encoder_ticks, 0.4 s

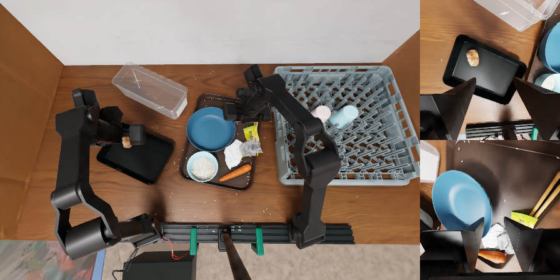R joints 18 126 103 -62 -19 11, 406 -61 85, -2 33 -94, 12 -94 -33, 37. L joints 21 91 75 -65 8 19, 302 340 161, 20 -7 -98, 1 -100 7, 69. Camera 63 38 798, 35 2 -94, 0 -100 -2
2254,3485,3225,1339,1837,2177,37,2284,3084,2902,1312,2139,2266,69

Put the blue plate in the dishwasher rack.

2272,3492,3176,1399,1837,2191,34,2284,3084,2902,1312,2139,2266,69
